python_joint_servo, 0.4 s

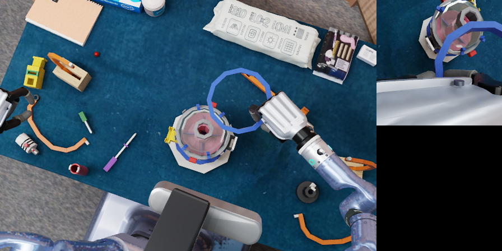R joints 68 -54 -5 -75 -110 61 49, 454 -125 285, -20 36 -91, 47 85 23, 10, tips -22 90 130, -27 119 129, -29 84 76, -47 87 73, -63 88 64. L joints 6 -36 -7 -108 97 86 -22, 287 420 310, 33 -65 -69, 91 3 41, 16, tips 32 89 131, 37 125 129, 36 85 76, 53 87 71, 71 91 66. Camera 214 -22 1363, 16 6 -99, 35 -94 0
right.servo_j([1.193, -0.939, -0.089, -1.304, -1.913, 1.065, 0.851])
right.gripper.move(0.010)
right.move_thumb(-0.022, 0.090, 0.130)
right.move_index(-0.027, 0.119, 0.129)
right.move_middle(-0.029, 0.084, 0.076)
right.move_ring(-0.047, 0.087, 0.073)
right.move_little(-0.063, 0.088, 0.064)
left.servo_j([0.105, -0.621, -0.121, -1.878, 1.697, 1.509, -0.379])
left.gripper.move(0.016)
left.move_thumb(0.032, 0.089, 0.131)
left.move_index(0.037, 0.125, 0.129)
left.move_middle(0.036, 0.085, 0.076)
left.move_ring(0.053, 0.087, 0.071)
left.move_little(0.071, 0.091, 0.066)

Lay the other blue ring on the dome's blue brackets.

right.servo_j([1.330, -1.077, -0.168, -1.217, -2.094, 1.123, 1.079])
right.gripper.move(0.000)
left.gripper.move(0.020)
left.move_thumb(0.032, 0.090, 0.131)
left.move_index(0.037, 0.124, 0.129)
